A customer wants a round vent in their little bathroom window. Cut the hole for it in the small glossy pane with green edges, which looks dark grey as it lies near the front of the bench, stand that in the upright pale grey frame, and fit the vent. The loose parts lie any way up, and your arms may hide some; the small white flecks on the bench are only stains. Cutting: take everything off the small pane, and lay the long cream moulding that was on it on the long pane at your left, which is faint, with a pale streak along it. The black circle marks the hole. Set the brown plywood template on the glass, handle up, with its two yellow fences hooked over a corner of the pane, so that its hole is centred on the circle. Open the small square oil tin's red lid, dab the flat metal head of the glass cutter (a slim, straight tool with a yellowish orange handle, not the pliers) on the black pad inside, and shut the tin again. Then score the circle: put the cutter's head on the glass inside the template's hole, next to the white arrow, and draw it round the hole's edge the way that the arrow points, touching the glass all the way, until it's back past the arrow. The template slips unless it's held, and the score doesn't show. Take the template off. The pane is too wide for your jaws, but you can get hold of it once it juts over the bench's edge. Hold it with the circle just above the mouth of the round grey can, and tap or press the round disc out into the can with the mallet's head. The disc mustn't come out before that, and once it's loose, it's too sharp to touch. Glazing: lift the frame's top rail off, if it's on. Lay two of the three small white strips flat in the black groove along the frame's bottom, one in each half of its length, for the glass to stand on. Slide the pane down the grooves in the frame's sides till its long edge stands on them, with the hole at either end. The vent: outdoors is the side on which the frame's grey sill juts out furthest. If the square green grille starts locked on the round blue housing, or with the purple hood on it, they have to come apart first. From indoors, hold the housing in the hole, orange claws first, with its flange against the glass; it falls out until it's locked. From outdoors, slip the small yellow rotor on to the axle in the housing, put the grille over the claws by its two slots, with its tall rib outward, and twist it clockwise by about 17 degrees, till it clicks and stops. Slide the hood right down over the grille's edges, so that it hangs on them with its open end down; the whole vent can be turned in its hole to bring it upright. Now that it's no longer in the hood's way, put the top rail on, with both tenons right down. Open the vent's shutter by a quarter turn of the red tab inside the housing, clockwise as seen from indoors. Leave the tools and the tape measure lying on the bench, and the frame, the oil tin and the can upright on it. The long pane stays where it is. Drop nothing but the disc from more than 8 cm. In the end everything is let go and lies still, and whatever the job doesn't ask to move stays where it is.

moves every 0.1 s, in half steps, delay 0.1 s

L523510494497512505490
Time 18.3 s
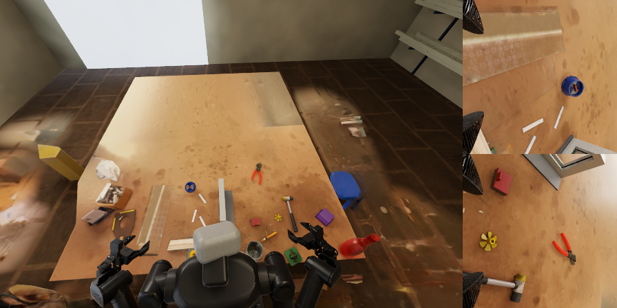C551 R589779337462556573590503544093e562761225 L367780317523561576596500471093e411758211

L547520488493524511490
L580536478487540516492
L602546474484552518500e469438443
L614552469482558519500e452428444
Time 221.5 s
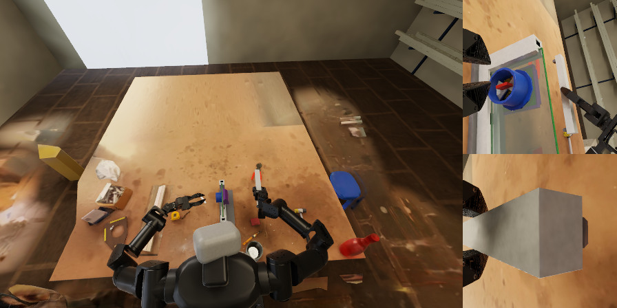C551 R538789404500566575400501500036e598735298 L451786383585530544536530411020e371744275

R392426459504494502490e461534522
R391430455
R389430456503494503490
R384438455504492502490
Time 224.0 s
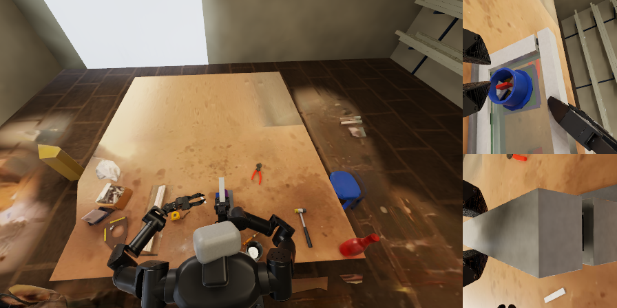C551 R480777379494564576400501491036e564753311 L451786383585530544536530411020e371744275

R500510500
R500504500
hold
hold
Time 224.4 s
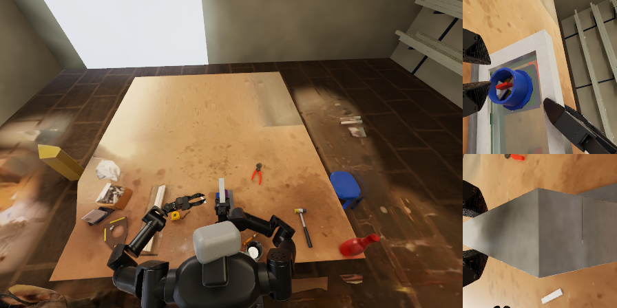C551 R480778379494564576400501491036e564753310 L451786383585530544536530411020e371744275

R500502500500500500518
R500502500500500500518
R500502500500500500514
R500502500500498500506
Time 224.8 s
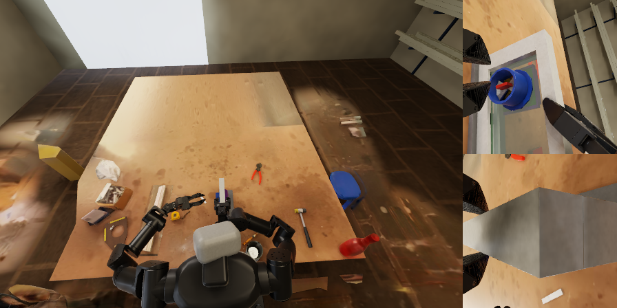C551 R480778379494564577400501491051e564753310 L451786383585530544536530411020e371744275

hold
hold
hold
hold
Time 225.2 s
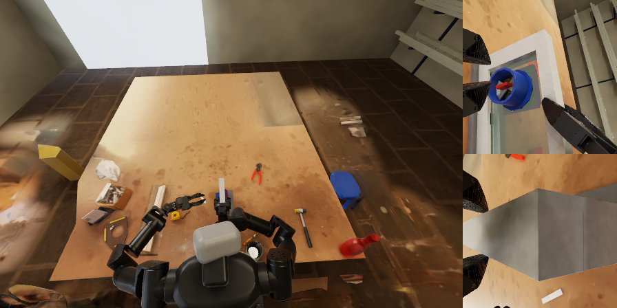C551 R480778379493564577400501491052e564753310 L451786383585530544536530411020e371744275

R500480497
R500460497
R499442506
R498442507
R497464505
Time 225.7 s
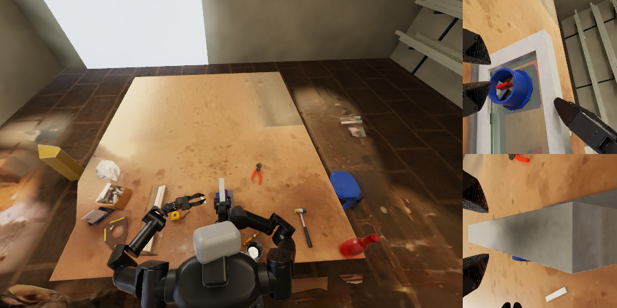C551 R480770378493565576400501491052e563751312 L451786383585530544536530411020e371744275

R498484504
R498496501
R498496501
R500496503
R500496503
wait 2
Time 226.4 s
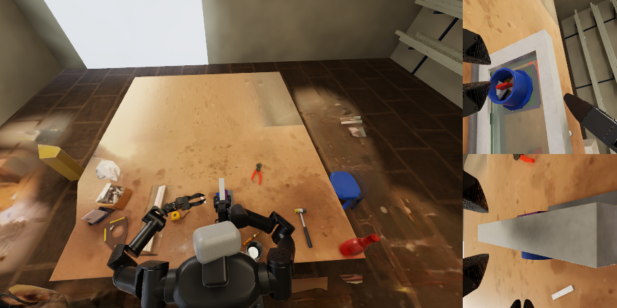C551 R480768379493564577400501491052e563750314 L451786383585530544536530411020e371744275

hold
hold
hold
hold
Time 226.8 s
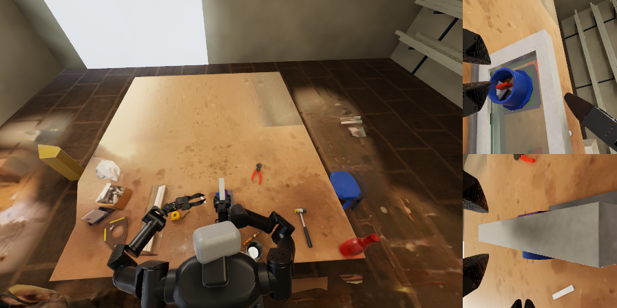C551 R480768379493564577400501491052e563750314 L451786383585530544536530411020e371744275

hold
hold
hold
hold
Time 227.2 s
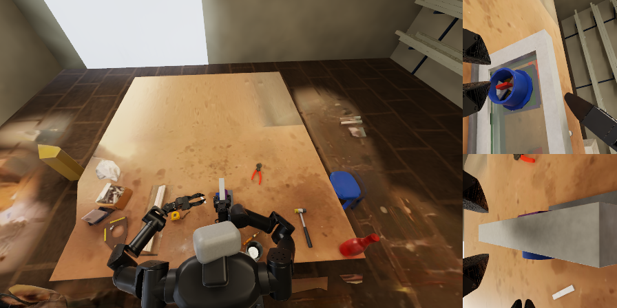C551 R480768379493564577400501491052e563750314 L451786383585530544536530411020e371744275

hold
hold
hold
hold
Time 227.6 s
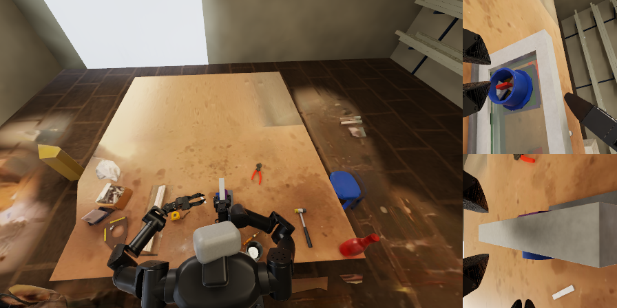C551 R480768379493564577400501491053e563750314 L451786383585530544536530411020e371744275

done
